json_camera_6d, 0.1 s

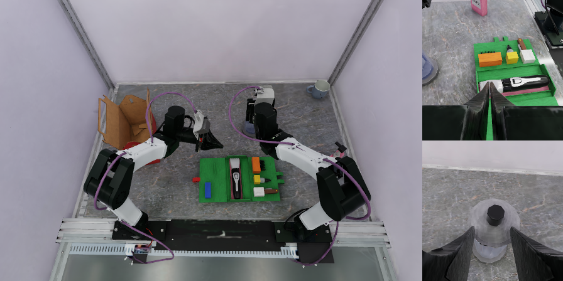R 181 -133 952, 2 -73 68, 100 -2 -5, 46. L 35 18 901, 99 16 2, -13 85 -51, 0. Camera 970, -4 -50 -87
{"right": {"position": [0.181, -0.133, 0.952], "rotation": [-0.053, -0.685, -0.727, 0.998, -0.021, -0.053], "gripper": 0.046}, "left": {"position": [0.035, 0.018, 0.901], "rotation": [0.098, -0.496, -0.863, -0.133, 0.852, -0.506], "gripper": 0.000}}

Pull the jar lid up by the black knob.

{"right": {"position": [0.182, -0.150, 0.952], "rotation": [-0.037, -0.651, -0.758, 0.999, -0.014, -0.037], "gripper": 0.048}, "left": {"position": [0.035, 0.018, 0.901], "rotation": [0.098, -0.496, -0.863, -0.133, 0.853, -0.505], "gripper": 0.000}}
